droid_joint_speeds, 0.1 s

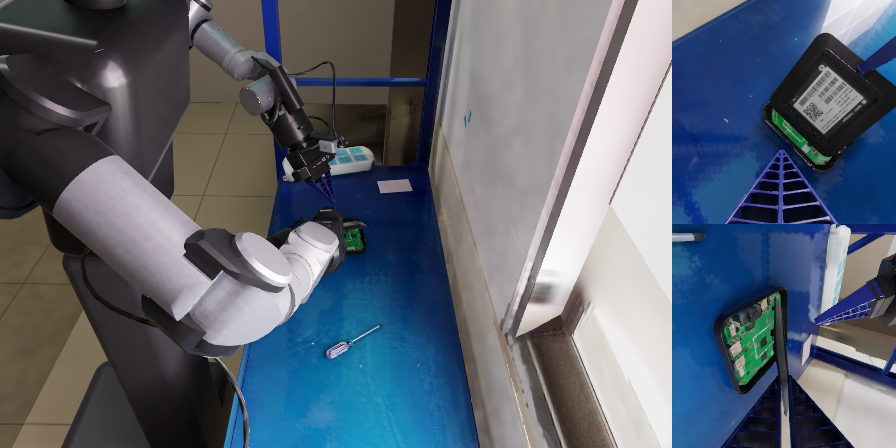R joints -60 -33 91 -87 13 1 -123, 326 145 71, 11 85 -52, -9 53 84, 8. L joints 12 69 -21 -121 47 28 89, 309 263 62, 53 -37 -76, -58 -81 -1, 0. Camera 337 -682 786, -2 76 -65, 100 2 0

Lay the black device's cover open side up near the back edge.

[-0.05, -0.06, 0.02, -0.14, -0.03, 0.08, 0.03, 1.00, 0.00, 0.00, 0.00, 0.00, 0.00, 0.00, 0.00, 1.00]
